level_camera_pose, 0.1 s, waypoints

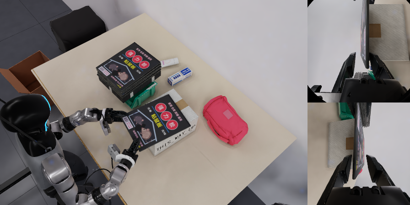R -64 1009 467, 36 19 91, 20 -97 13, 34. L -114 1011 590, 100 1 -4, -1 100 1, 33. Camera 1151, 0 84 55, 100 0 0
R484752367536519591520403513034 L471753397600501496499600501033

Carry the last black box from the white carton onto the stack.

R487753365537510592510401507033 L470753397600501494499600501033
